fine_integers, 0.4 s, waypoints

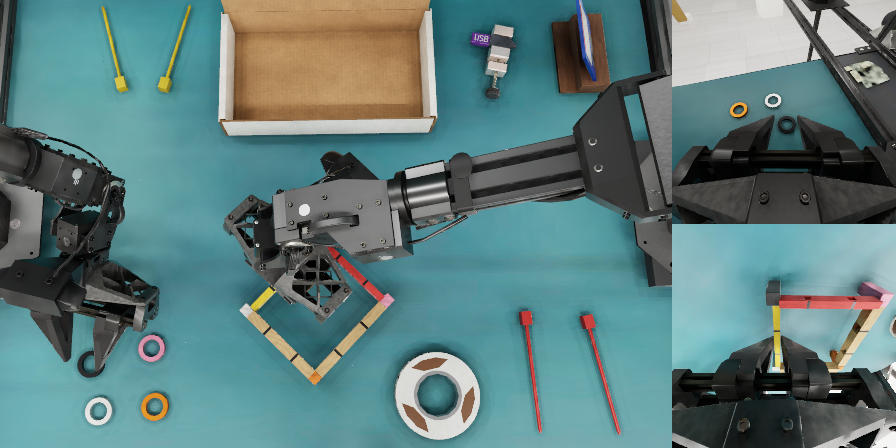R -74 65 41, -10 12 -99, -71 -71 -2, 8. L -160 299 42, -84 22 -50, 25 97 0, 34. Camera -166 4 766, 21 0 -98, -2 -100 0
-7401,6546,4062,-28267,11657,2140,765,-15951,29924,4235,-2700,-20849,-1493,3358

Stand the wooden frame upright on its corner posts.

-7752,6112,3391,-28460,11762,2040,0,-15958,29915,4189,-2708,-20846,-1499,3354
